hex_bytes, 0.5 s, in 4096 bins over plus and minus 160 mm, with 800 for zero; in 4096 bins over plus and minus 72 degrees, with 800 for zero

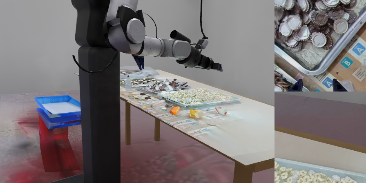R 356 143 1156, 73 28 63, 65 2 -76, 103. L 29 168 1395, 27 96 0, -38 11 -92, 35. Camera 299, 0 22 98, 100 0 0

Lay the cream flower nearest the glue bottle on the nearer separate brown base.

800800800800800800000706B7686472C6A797CBA9
